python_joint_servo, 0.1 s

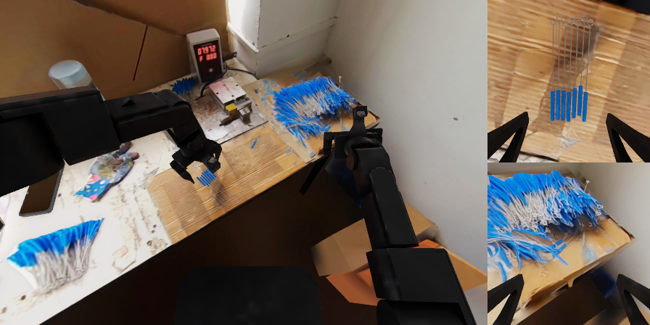R joints -6 9 0 -86 0 0 34, 610 -275 89, 84 -10 -53, -2 -99 16, 99. L joints 57 -25 -86 68 -19 -70 10, 516 141 34, -19 -19 -96, -71 70 0, 86. Torso joints 43. Base. Camera 217 25 600, 50 0 -87, 0 -100 0
right.servo_j([-0.104, 0.151, 0.002, -1.494, 0.007, -0.007, 0.591])
right.gripper.move(0.099)
left.servo_j([0.987, -0.441, -1.499, 1.195, -0.339, -1.221, 0.180])
left.gripper.move(0.086)
torso.move(0.043)
base.move(0.000, 0.000, 0.000)

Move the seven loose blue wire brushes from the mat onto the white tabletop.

left.servo_j([0.987, -0.436, -1.500, 1.189, -0.340, -1.215, 0.174])
left.gripper.move(0.087)
